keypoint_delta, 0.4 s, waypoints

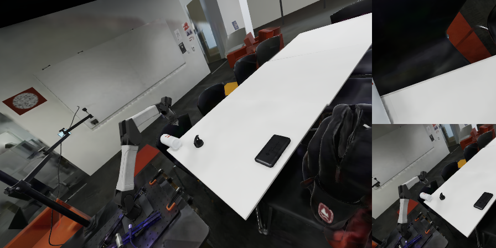R -305 441 884, -12 74 66, 97 -5 24, 0. Camera 618, -24 45 86, 88 47 0

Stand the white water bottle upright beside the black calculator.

R419504524421491461412493478
